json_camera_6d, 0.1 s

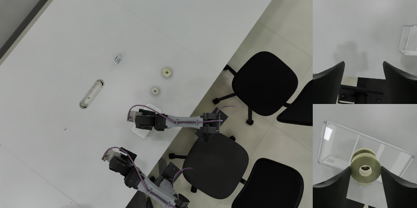R -61 98 1352, -47 -1 88, 19 -98 9, 59. L -175 310 1256, -42 -16 90, 50 -86 8, 75. Camera 1466, 0 -10 -100
{"right": {"position": [-0.061, 0.098, 1.352], "rotation": [-0.859, -0.212, -0.465, 0.193, -0.977, 0.088], "gripper": 0.059}, "left": {"position": [-0.175, 0.310, 1.256], "rotation": [-0.757, -0.485, -0.437, 0.504, -0.860, 0.082], "gripper": 0.075}}

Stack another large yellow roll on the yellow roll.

{"right": {"position": [-0.061, 0.098, 1.352], "rotation": [-0.862, -0.210, -0.461, 0.192, -0.978, 0.088], "gripper": 0.017}, "left": {"position": [-0.175, 0.310, 1.256], "rotation": [-0.757, -0.485, -0.438, 0.504, -0.860, 0.082], "gripper": 0.076}}
